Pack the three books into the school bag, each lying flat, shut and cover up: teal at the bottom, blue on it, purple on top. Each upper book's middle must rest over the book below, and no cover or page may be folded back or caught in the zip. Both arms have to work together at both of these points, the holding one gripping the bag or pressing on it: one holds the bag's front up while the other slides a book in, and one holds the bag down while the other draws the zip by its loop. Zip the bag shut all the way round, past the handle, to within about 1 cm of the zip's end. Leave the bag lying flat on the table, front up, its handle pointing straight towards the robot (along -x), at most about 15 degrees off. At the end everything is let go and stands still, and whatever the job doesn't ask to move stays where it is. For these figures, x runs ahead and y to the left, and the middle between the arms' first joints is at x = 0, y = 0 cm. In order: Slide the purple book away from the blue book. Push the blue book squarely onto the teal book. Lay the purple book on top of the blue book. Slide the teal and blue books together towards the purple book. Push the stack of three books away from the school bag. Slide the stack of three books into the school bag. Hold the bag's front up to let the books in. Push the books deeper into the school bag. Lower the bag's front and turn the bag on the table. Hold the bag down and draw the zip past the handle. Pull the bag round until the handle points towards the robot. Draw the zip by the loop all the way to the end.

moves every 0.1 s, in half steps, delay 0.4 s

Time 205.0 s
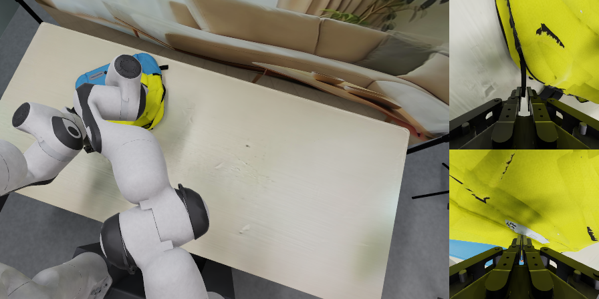C577 R399728361453587517456494410001e469640244 L400736315531595503569475568009e394591236

R595474422507520506499 L465498492500542508491
R590472415507520506499 L465500494500542508491
R582470417507518506499 L465498494501540506491
R574472407509520504499 L470498497501530504491
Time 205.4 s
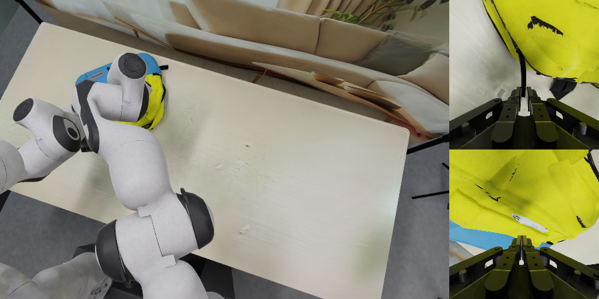C577 R406719359453585523449495414001e472628240 L398736312527596496584479550009e394591236

R565476398511520505499 L475498500500520502491
R547486390511520505499 L479496501500514502491
R532494384509518504499 L481496502500510502491
R520498390510516502499 L481496504500508502491
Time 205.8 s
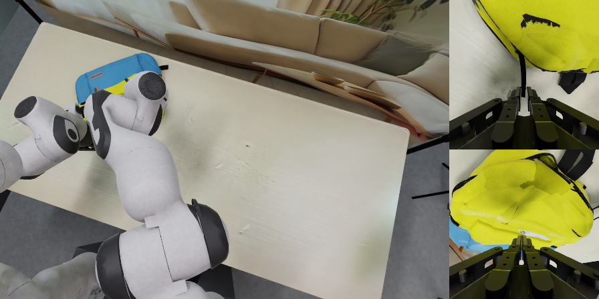C577 R419717352453582532439496421001e479616234 L395737311522597493592481534009e394591236

R513498400508514502499 L481496504500508502491
R511496418508512502499 L481496504500508502491
R509490445506506499499 L481496504500508502491
R508490459506504501499 L481496504500508502491
